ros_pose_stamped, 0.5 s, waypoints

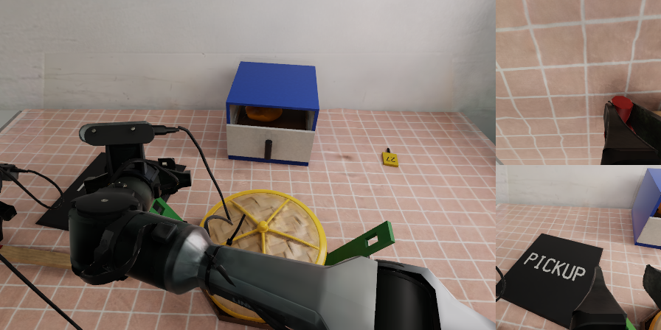R 375 189 177, 88 11 -46, 12 -99 -1, 46. L 340 510 33, -16 5 -99, -12 -99 -3, 20. Camera 15 33 510, 74 -1 -67, -1 -100 1
right_pose: {position: {x: 0.3747, y: 0.1887, z: 0.1772}, orientation: {x: -0.853, y: -0.048, z: -0.519, w: 0.035}}
right_gripper: {position: 0.0460}
left_pose: {position: {x: 0.3395, y: 0.5101, z: 0.0332}, orientation: {x: -0.995, y: 0.061, z: 0.080, w: 0.022}}
left_gripper: {position: 0.0197}

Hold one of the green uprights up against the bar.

right_pose: {position: {x: 0.3734, y: 0.1887, z: 0.1771}, orientation: {x: -0.852, y: -0.047, z: -0.520, w: 0.031}}
right_gripper: {position: 0.0462}
left_pose: {position: {x: 0.3374, y: 0.5089, z: 0.0705}, orientation: {x: -0.996, y: 0.060, z: 0.053, w: 0.038}}
left_gripper: {position: 0.0000}
